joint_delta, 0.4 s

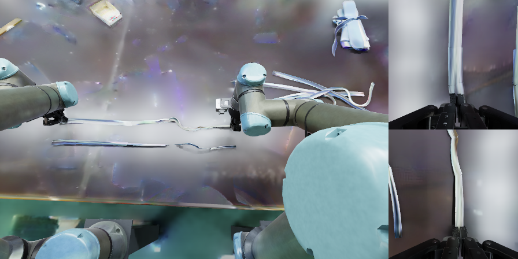R joints 92 -76 126 -140 -90 94, 445 -154 19, -1 0 -100, 100 -3 -1, 4. L joints 105 -68 116 -139 -90 -72, 466 564 15, 0 0 -100, -100 3 0, 4. Camera 81 7 765, 42 0 -91, 1 -100 0

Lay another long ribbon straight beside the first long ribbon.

R500500500500500500528 L500500499500500500528
